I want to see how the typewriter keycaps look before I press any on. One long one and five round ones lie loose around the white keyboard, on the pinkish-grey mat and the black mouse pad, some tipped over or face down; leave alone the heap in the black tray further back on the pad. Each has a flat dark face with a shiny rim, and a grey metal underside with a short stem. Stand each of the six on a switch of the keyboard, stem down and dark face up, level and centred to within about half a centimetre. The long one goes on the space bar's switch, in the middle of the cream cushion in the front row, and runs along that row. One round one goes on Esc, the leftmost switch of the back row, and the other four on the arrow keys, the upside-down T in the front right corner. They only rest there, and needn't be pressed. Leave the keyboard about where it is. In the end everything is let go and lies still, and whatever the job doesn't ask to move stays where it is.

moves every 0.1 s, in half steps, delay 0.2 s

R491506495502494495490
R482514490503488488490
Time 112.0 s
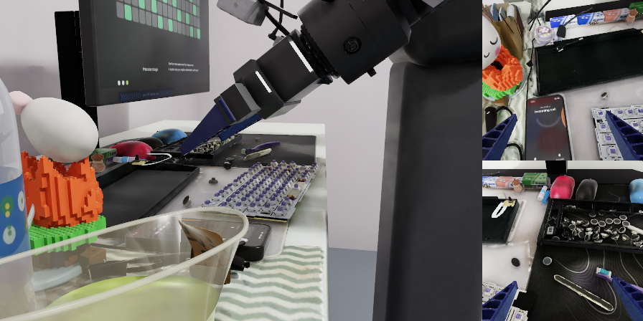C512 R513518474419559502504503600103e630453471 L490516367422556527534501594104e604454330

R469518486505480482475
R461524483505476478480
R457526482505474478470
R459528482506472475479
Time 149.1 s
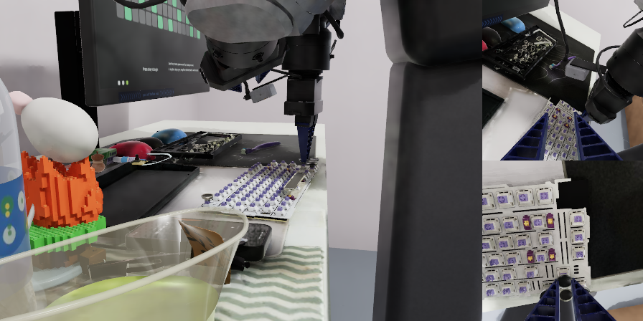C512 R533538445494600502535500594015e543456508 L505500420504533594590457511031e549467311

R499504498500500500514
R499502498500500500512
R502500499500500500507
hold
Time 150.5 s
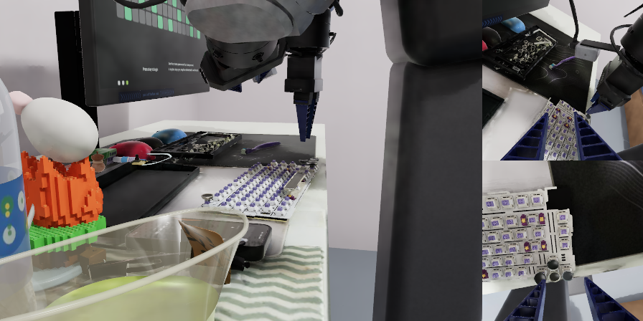C512 R533527450495600502535500594047e542450513 L505500420504533594590457511031e549467311

R496488511500500500505e494476511
R498496505
hold
hold
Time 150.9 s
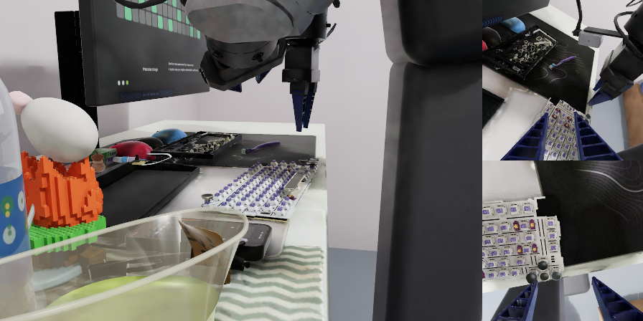C512 R532523454494600502535500594060e543444516 L505500420504533594590457511031e549467311

hold
hold
hold
hold
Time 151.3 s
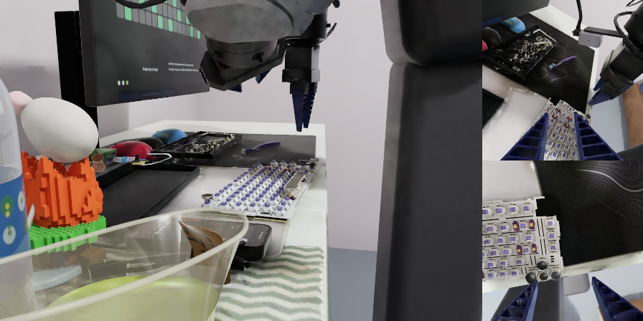C512 R532523454494600502535500594060e543444517 L505500420504533594590457511031e549467311

hold
hold
hold
hold
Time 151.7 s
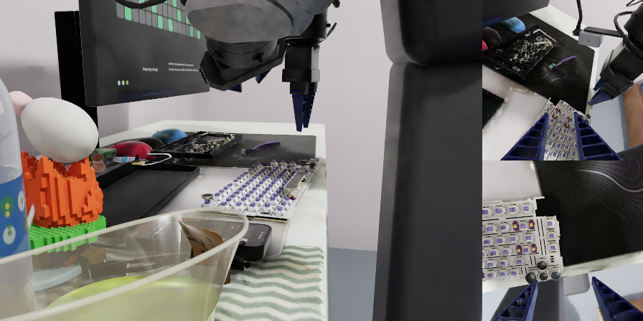C512 R532523454494600502535500594060e543444517 L505500420504533594590457511031e549467311

hold
hold
hold
hold
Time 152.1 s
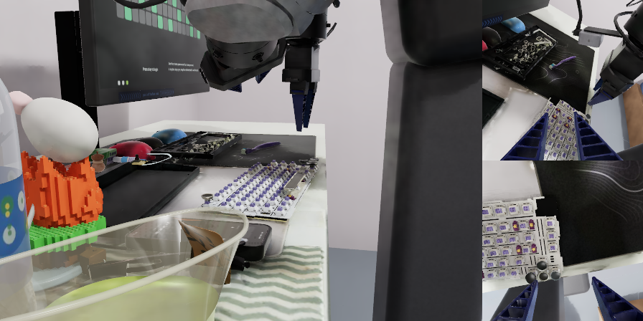C512 R532523454494600502535500594060e543444517 L505500420504533594590457511031e549467311

done
